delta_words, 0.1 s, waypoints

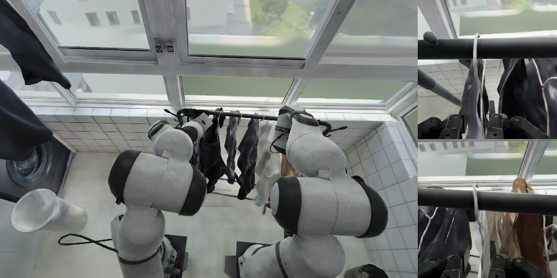R 402 936 550, 2 78 62, 100 0 -3, 29. L -32 974 602, 8 80 60, 99 -2 -10, 28. Camera 2218, 2 88 48, 100 -2 0

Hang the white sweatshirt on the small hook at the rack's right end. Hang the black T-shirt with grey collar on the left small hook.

R right 1 down 43 away 33 cw 1 open 1 L right 4 down 42 away 34 ccw 1 tipleft 1 open 1
